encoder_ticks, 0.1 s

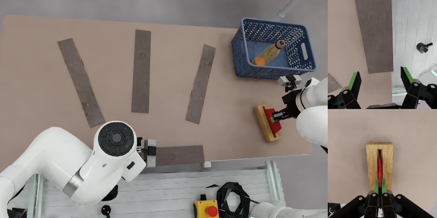R joints 4 -24 -3 -156 -1 132 -7, 376 -405 67, 0 -1 -100, 20 -98 1, 4. L joints -37 -34 -4 -165 0 133 52, 248 203 53, 1 1 -100, -100 -4 -1, 80. Camera 146 208 857, 31 -21 -93, -5 -98 20
2090,1773,2017,274,2031,3552,1972,4,1626,1663,2001,165,2046,3557,2635,80

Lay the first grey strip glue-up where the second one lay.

2090,1773,2017,274,2031,3552,1972,0,1640,1624,2027,137,2058,3549,2668,81
